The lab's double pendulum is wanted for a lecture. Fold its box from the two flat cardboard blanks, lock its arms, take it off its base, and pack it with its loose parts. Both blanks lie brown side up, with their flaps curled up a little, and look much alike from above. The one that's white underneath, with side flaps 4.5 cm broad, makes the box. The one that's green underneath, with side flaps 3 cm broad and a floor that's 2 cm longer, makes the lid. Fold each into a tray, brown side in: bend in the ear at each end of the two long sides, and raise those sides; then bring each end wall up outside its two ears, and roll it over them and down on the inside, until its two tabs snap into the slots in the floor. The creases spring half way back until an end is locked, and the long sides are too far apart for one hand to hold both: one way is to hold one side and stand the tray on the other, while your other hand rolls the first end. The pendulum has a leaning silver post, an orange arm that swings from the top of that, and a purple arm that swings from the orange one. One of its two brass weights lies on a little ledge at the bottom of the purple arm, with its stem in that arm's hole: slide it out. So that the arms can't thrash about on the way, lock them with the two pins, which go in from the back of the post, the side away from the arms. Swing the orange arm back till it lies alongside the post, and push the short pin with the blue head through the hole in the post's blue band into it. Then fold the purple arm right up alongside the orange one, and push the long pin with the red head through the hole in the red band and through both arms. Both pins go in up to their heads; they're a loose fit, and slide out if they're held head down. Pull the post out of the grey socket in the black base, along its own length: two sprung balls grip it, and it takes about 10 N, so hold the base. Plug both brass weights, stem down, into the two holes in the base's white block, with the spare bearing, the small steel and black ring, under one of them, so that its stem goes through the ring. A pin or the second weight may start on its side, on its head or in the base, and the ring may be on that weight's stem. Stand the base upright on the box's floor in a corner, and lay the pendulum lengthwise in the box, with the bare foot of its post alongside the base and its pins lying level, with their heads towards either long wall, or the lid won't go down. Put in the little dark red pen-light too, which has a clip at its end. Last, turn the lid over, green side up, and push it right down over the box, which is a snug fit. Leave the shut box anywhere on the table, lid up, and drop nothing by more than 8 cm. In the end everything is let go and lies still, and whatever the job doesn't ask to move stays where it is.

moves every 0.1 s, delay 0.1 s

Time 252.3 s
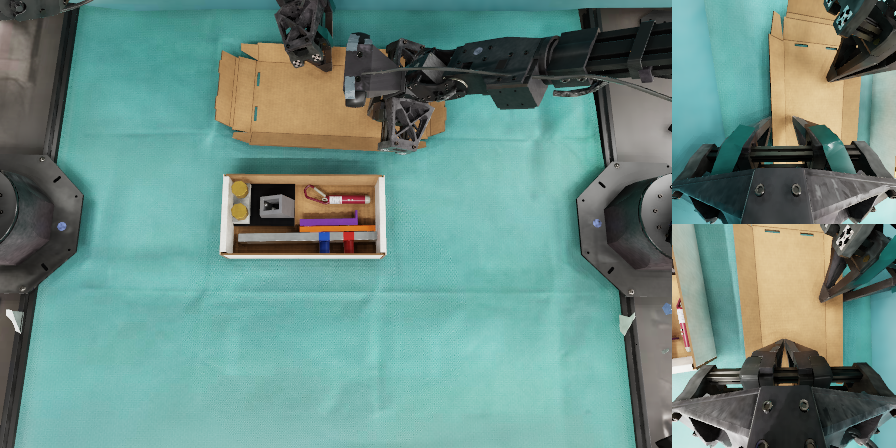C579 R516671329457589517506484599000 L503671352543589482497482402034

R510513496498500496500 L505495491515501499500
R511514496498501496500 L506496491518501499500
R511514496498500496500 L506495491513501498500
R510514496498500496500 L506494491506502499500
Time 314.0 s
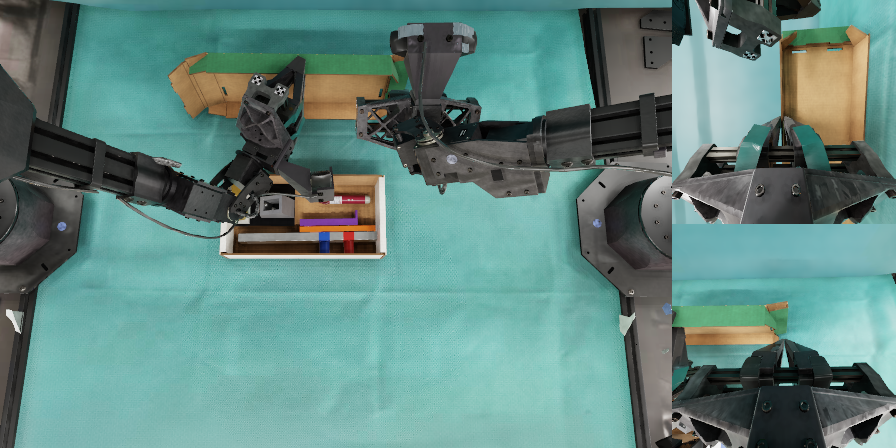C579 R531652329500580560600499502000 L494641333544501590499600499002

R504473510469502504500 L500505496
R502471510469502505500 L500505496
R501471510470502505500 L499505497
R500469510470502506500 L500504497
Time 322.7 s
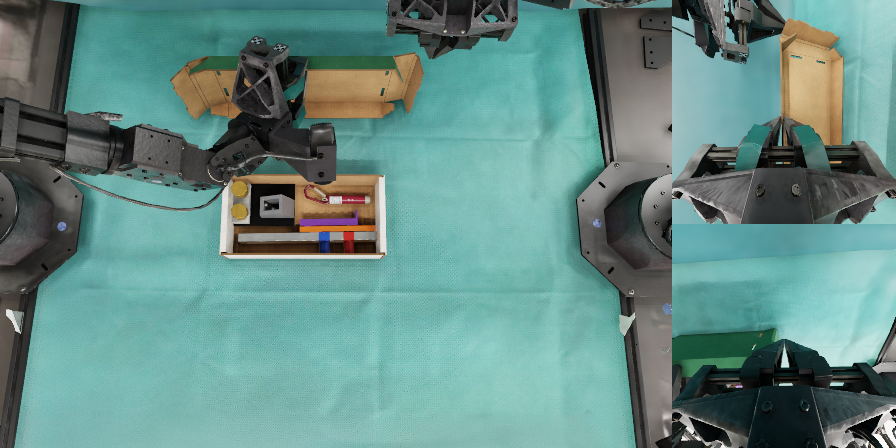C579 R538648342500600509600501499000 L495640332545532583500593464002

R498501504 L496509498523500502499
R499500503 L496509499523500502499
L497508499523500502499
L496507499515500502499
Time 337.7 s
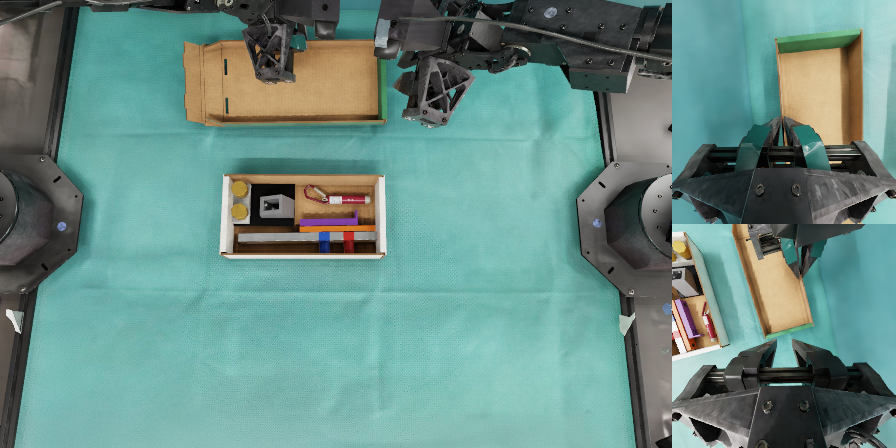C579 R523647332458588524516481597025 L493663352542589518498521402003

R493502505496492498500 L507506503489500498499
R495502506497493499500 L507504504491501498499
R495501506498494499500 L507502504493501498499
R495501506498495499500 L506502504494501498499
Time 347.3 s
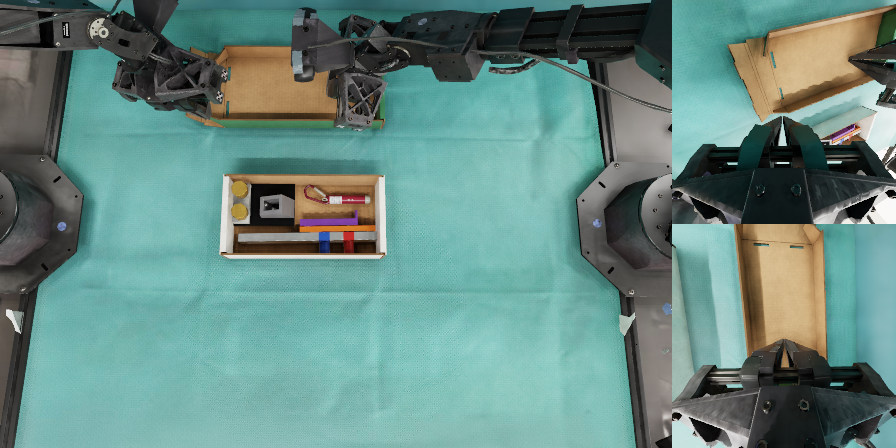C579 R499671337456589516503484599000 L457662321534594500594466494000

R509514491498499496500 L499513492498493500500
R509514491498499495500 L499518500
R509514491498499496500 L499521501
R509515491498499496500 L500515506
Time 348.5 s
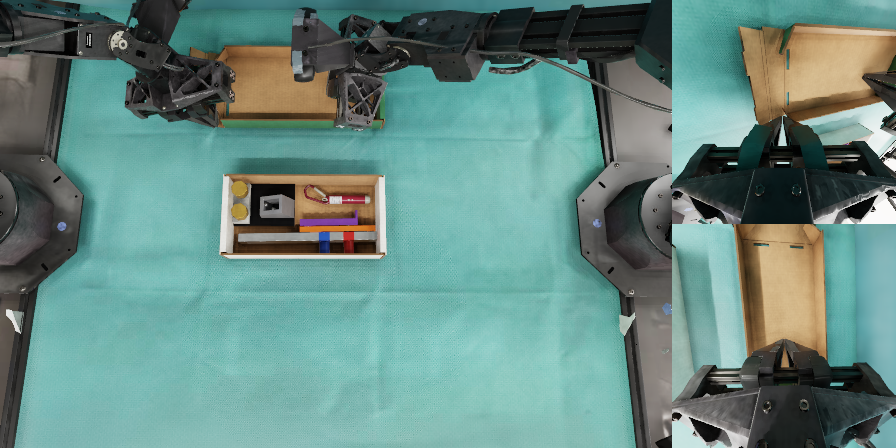C579 R499671337456589516503484599000 L458667323533594499594467502000

R509514490498499496500 L482475520495504492500
R509514490498499496500 L474482527491503489500
R508514490498499496500 L473486528489504488500
R509514491498499495500 L474489529489504487500
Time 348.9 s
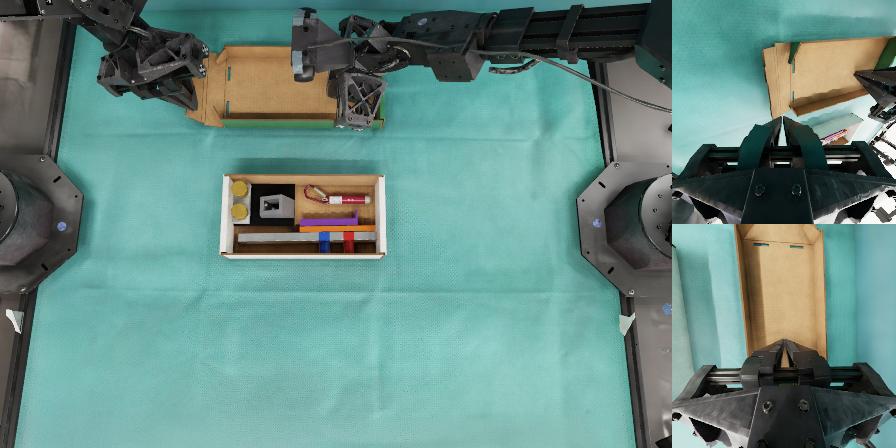C579 R499671337456589516503484599000 L449661329542590487591458499000

R509514491498499496500 L473494527488505488500
R509515491498499495500 L482511519492503491500
R509514491498499495500 L490528513496502495500
R509514491498499496500 L499522506
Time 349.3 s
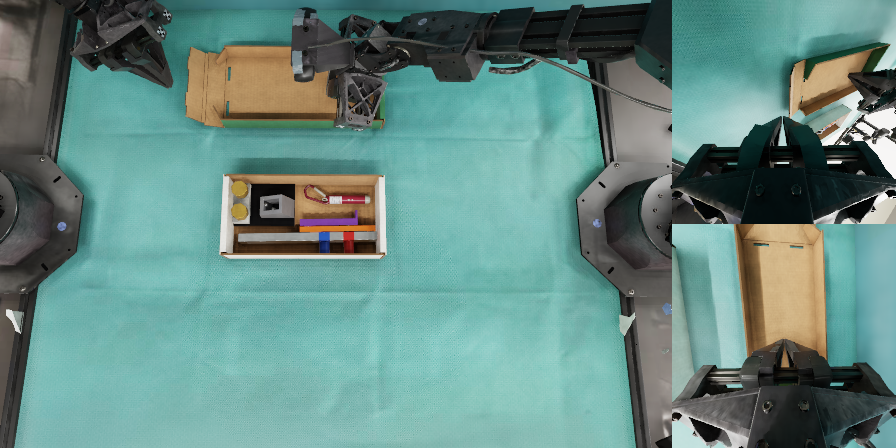C579 R499671337456589516503484599000 L442663336550583477586448501000

R509515490498499496500 L500511503
R509514490498499496500 L500502501
R508514490498499496500
R508513490498499496500 L499499502
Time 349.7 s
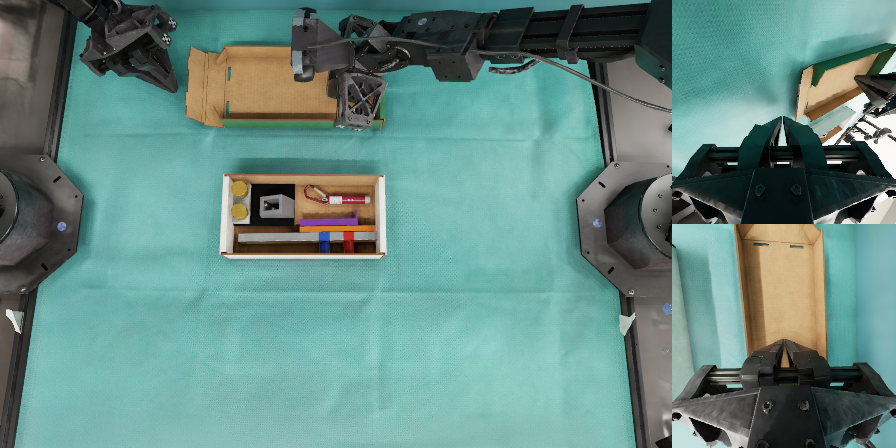C579 R499671337457589516503484599000 L442667336551582475585448501000

R509514491498499496500
R509515491498499495500
R508514491498500496500
R510515490498499495500
R508514491498499496500
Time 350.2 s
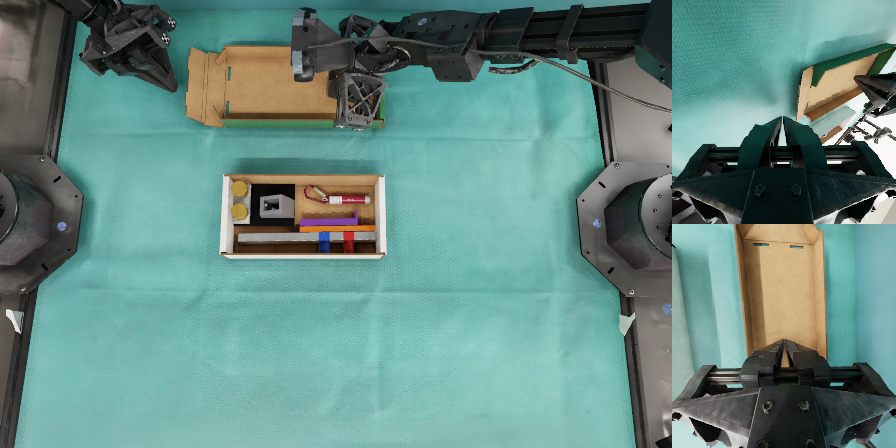C579 R499671337457589516503484599000 L442667336551582476585447500000

R509514491498499496500
R509515491498499495500
R509515490498499495500
R509515491498499495500
R509515490498499496500
R508513491498499496500
R509514490498499496500
R509514491498499496500
R509514490498499496500 L506508501
R509515491498499496500 L511516501
R508513490498499496500 L517511499
R509514490498499496500 L522502498499500499500
R508514490498499496500 L517498498
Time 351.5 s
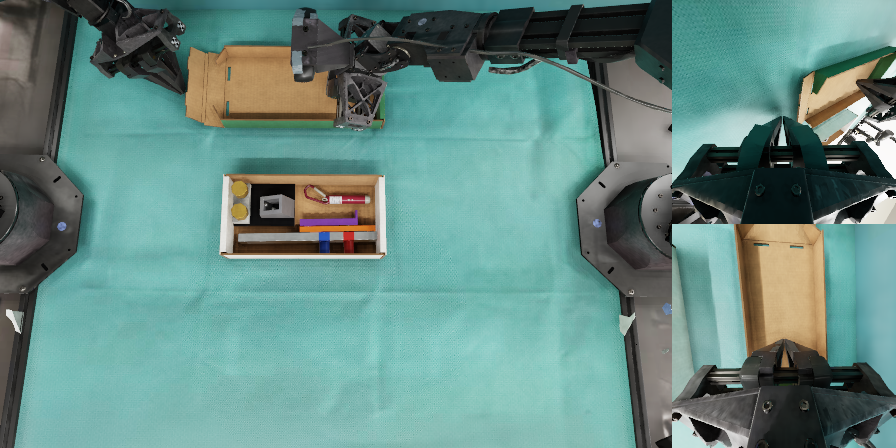C579 R499671337457589516503484599000 L446670337551582476585447500000

R509514491498499496500 L516500497499499498500
R509515491498499495500 L516501498499499497500
R508514490498499496500 L517501498499500497500
R509515491498499495500 L515501498
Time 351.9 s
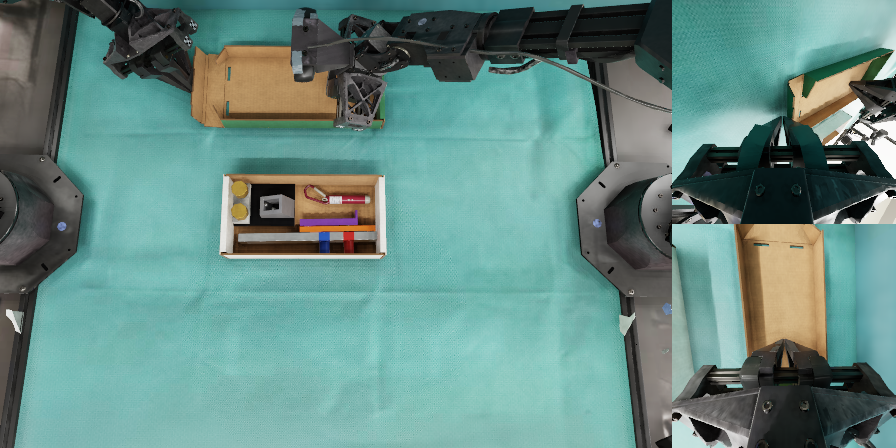C579 R499671337456589516503484599000 L450670337554581476583445501000

R509514491498499495500 L512500498500500496500
R509515491498499496500 L511498497500500494500
R509515491498499496500 L512497497500500493500
R509515490498500496500 L513498495498499493500
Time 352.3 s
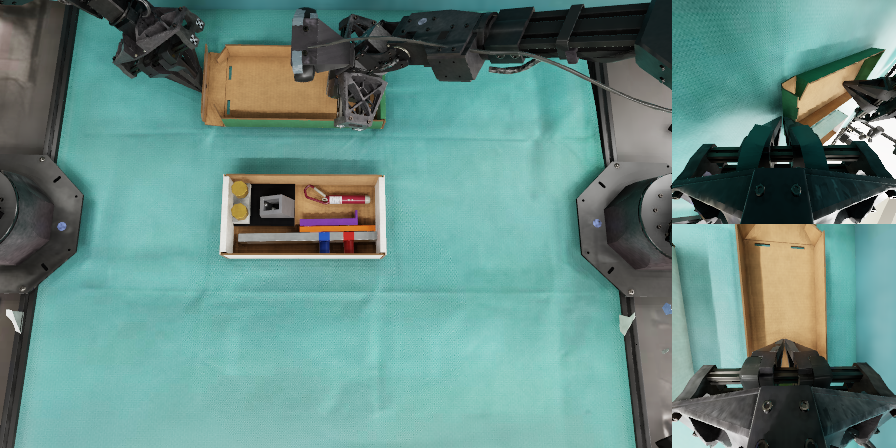C579 R499671337457589516503484599000 L453669338558578477580440499000

R509514490498499496500 L513498494498500494500
R508514490498499496500 L509499494498500496500
R508514490498499496500 L506501493
R509514490498499496500 L506501493
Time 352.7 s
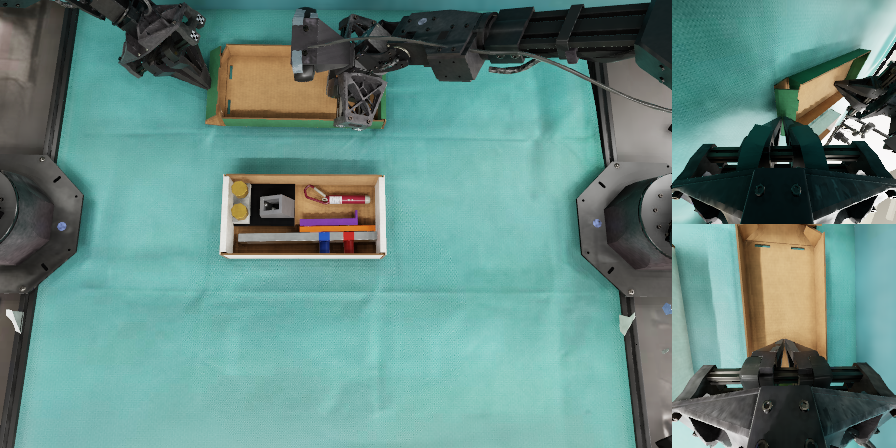C579 R499671337457589516503484599000 L455669339562575477577436500000

R508514490498499496500 L506501493
R508514490498499496500 L505501493
R508514489498499496500 L505501492
R508514490498499496500 L505502492
R508514490498499496500 L505501493
R508514490498499496500 L505502493498500500526
R509515490498499495500 L505501492498500500526
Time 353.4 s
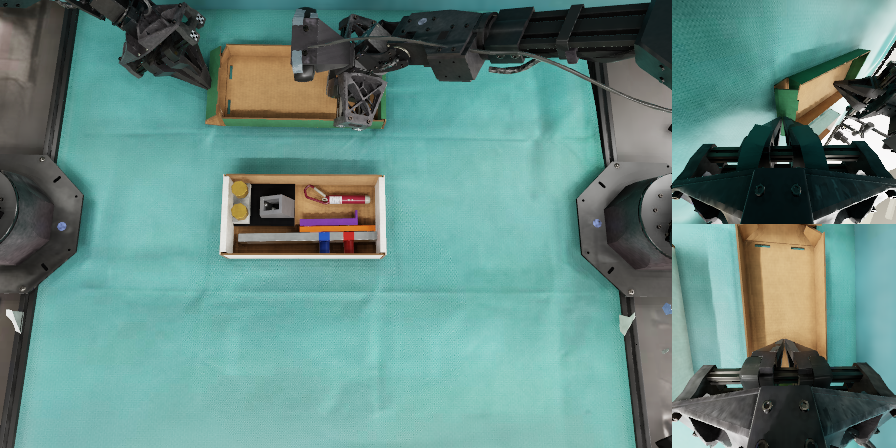C579 R499671337457589516503484599000 L455669339562575477577436500007

R508514490498499496500 L505502492499501500519
R508514490498499496500 L504502493
R509514490498499496500 L503502493
R509514490498499496500 L501502493
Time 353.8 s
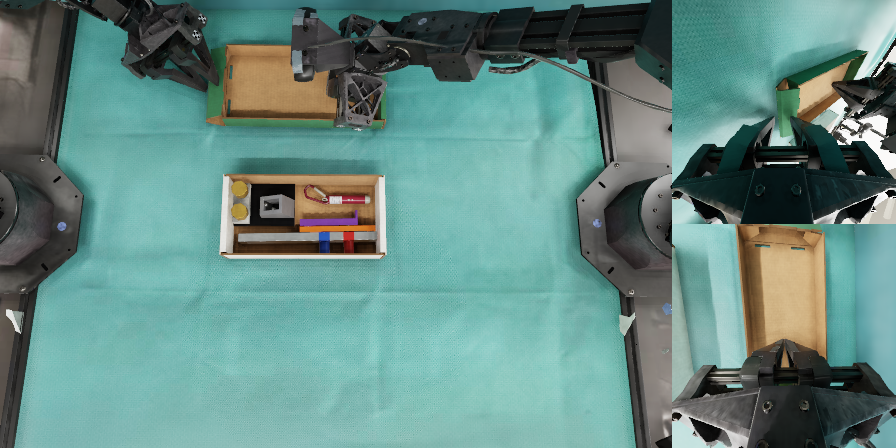C579 R499671337457589516503484599000 L456668339563574477576436501026

R508514490498499496500 L501502494
R508515490498499496500 L502496493499501496500
R509514490498499496500 L502490493499501492500
R509514491498499496500 L508490495499501491500
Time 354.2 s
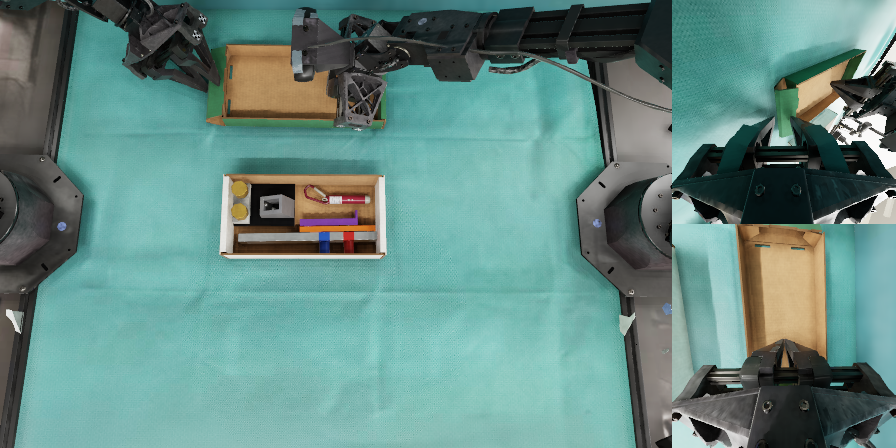C579 R499671337457589516503484599000 L457668337565572476574433500026

R509515490498499495500 L512492498499500492500
R508514490498499496500 L509494499499499495500
R508514490498499496500 L509499499499499502500
R508514489498499496500 L510501499500500508500
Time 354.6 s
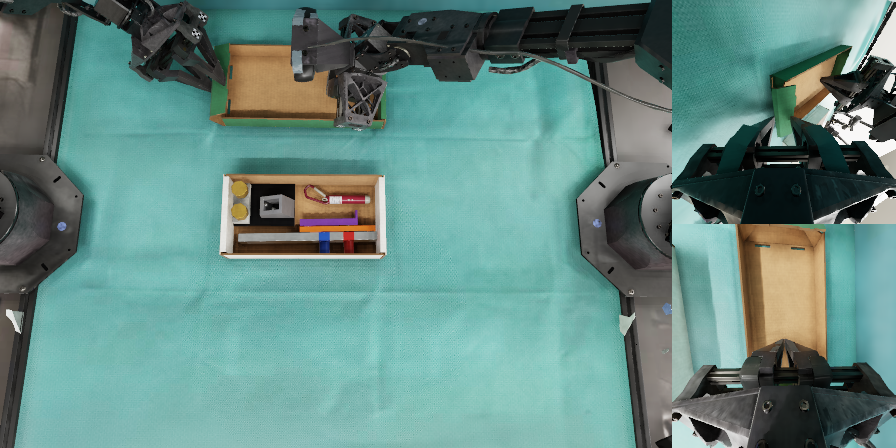C579 R499671337457589516503484599000 L460666337569568476570429501026

R509515490498499495500 L509501499501501507500
R509515490498499495500 L507500500501501511500
R509515489498499496500 L505500501501501516500
R509514490498499496500 L504500501501501519500
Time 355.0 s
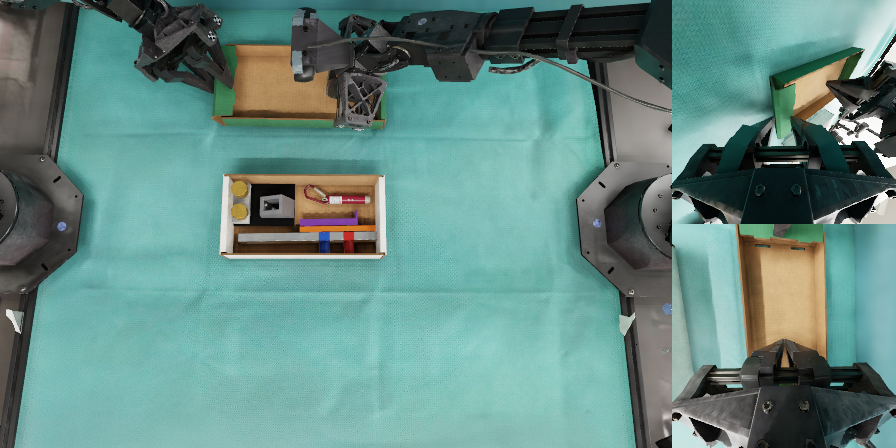C579 R499671337457589516503484599000 L462668337558577475580440503027

R508514490498499496500 L504499502502502520500
R508514490498499496500 L502500503503502520500
R508514490498499496500 L502501502502502520500
R508514490498499496500 L500503502502502520500
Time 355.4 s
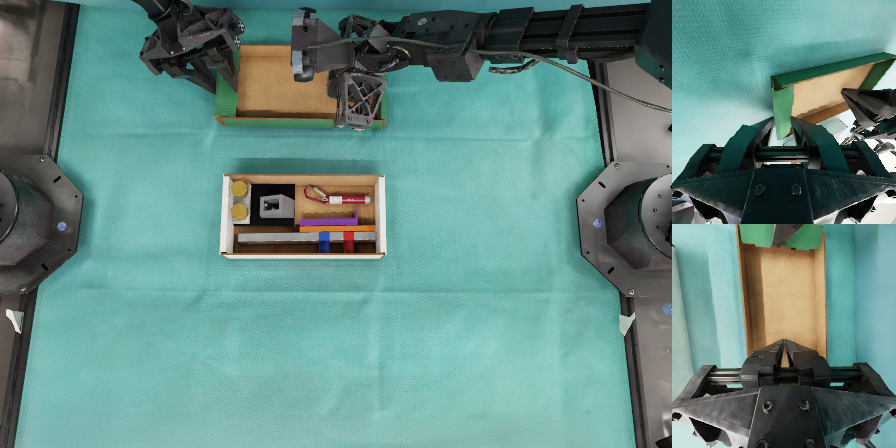C579 R499671337457589516503484599000 L463668336538589474592462502027

R508514490498499496500 L499504503502501520500
R509515489498499495500 L498505502501501521500
R509514489498499496500 L496506503501501521500
R509514490498499496500 L496503503501501514500
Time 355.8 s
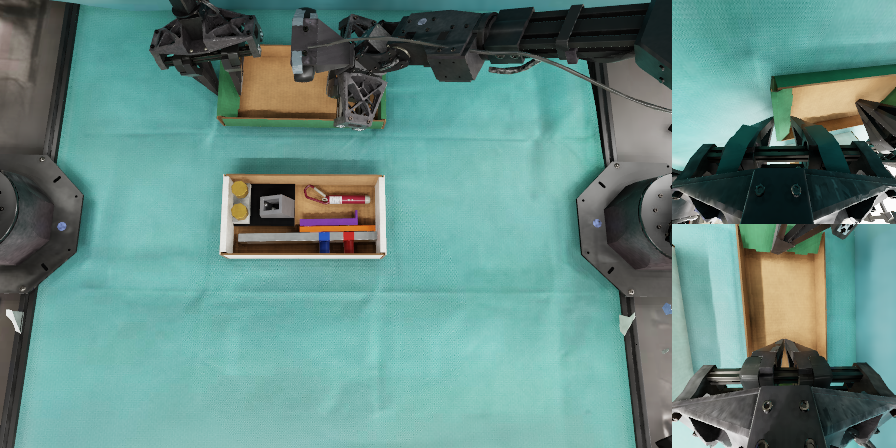C579 R499671337457589516503484599000 L463670336515595474599485502027

R508514490498499496500 L497501504501501507500
R509515490498499496500 L497499505
R509514490498499496500 L497498505
R509514490498499496500 L497498505
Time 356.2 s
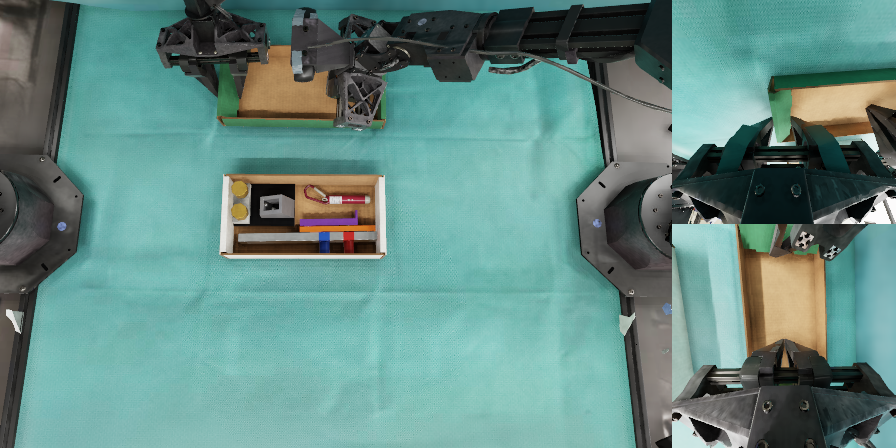C579 R499671337456589516503484599000 L463670336509596473600490500027

R509514490498499495500 L497499505
R509514489498499495500 L498498504
R509514490498499496500 L499498504
R510515489497499495500 L499499503
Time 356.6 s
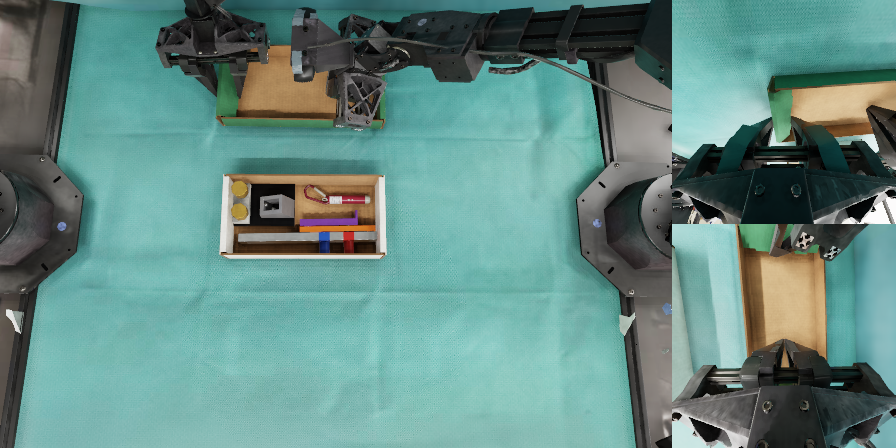C579 R499671337456588516503483599000 L463670336509596474600491500027

R509514490498499496500 L499498504
R510514490498499495500 L499499503
R510514490498499495500 L499499503
R509514489498499495500 L499499502
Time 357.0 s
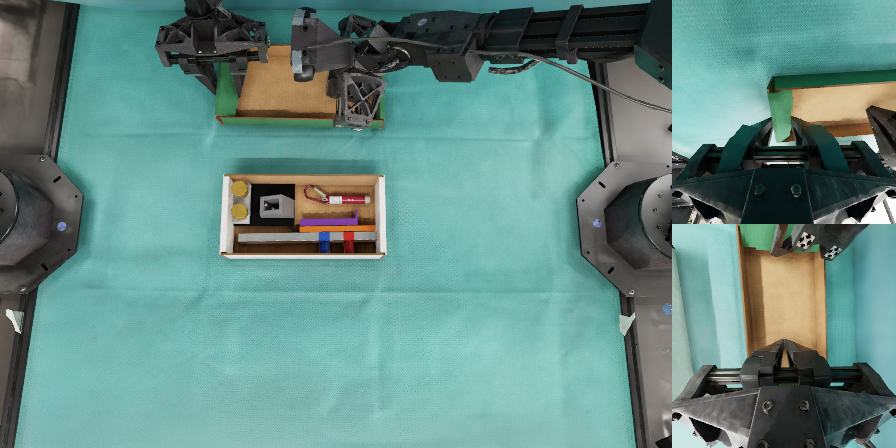C579 R499671337456588516503484599000 L462670336508596474600491500027

R510515490498499495500
R510515489497499495500
R510515490497499495500
R510515489497499495500 L499500500500500503474
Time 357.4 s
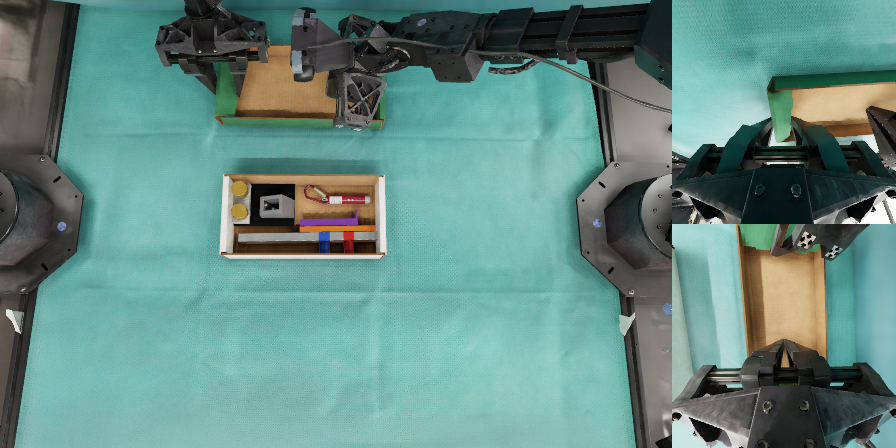C579 R499671337456588516503484599000 L462670336508596474600491500027

R510515490498499495500 L497500499500500506474
R510515490498499495500 L499500498500500505477
R510515490498499495500 L500502498500500503478
R510515490498499495500 L500502497500500501478
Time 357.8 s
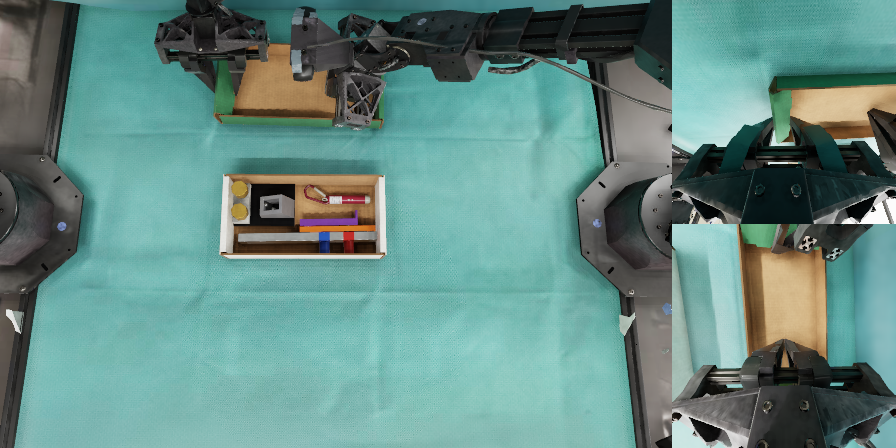C579 R499671337456588516503483599000 L462670337505597475600495501023

R510515489498499495500 L500502498
R510515489497499495500 L500502497
R510514489497499495500 L500502497
R510515490497499495500 L500502497
R510515490498499495500 L501501498
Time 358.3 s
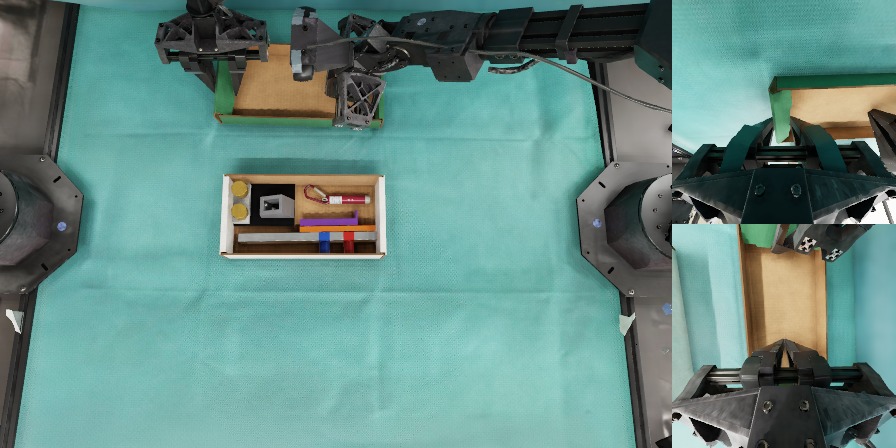C579 R499671337456588516503484599000 L462670337504597475600496501023

R511515490498499495500 L500502497
R511515489498499495500 L500501498
R511516489498499495500 L500501498
R510515490498499495500 L500502498
R510514489497499495500 L500501498
